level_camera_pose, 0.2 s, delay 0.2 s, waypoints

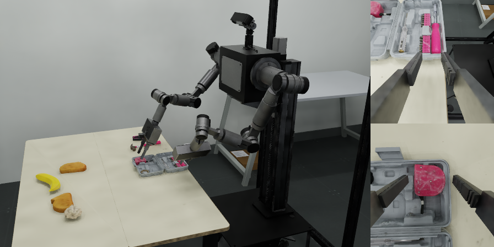R -229 822 1797, -42 90 -14, -31 0 95, 67. L -2 809 1679, -23 71 67, 94 -1 33, 28. Camera 872, 0 34 94, 100 0 0
R443705699458590486469500595067 L499702670477571567594499533028

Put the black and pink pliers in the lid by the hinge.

R443705699457589486469500595068
